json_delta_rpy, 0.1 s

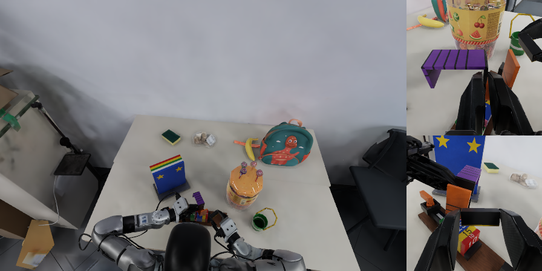R 224 -83 162, 75 64 -14, 66 -75 10, 36. L 255 -6 153, 46 -84 -28, -88 -48 1, 4. Camera -78 -38 1030, 64 3 -77, 8 -100 3

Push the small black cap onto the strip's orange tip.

{"right": {"position": {"x": 2.2, "y": 5.5, "z": 6.5}, "rotation": {"roll": 3.2, "pitch": -1.8, "yaw": -1.9}, "grip": 0.00}, "left": {"grip": 0.00}}
